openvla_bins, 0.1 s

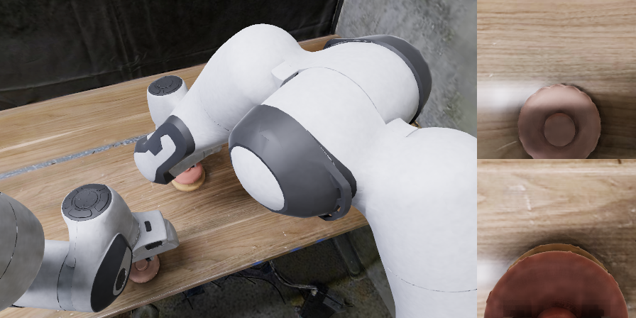R -141 17 886, 1 58 82, 94 -29 20, 26. L -222 219 721, -1 56 83, 94 -29 20, 45. Camera 796, 0 -57 -82

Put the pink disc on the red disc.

128 129 129 128 128 128 0 128 131 134 128 128 128 149
